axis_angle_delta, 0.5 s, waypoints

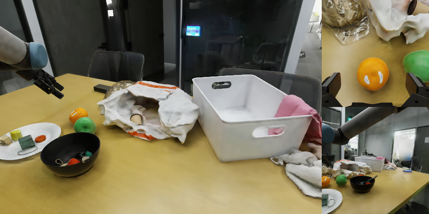R 649 326 155, 43 -44 -79, -71 -71 1, 85. Camera 115 -314 451, 83 33 -46, 36 -93 -3

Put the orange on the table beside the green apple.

position: 0.0 0.0 0.5; rotation: 0.43 -0.88 -0.17 0.3; gripper: 8.5
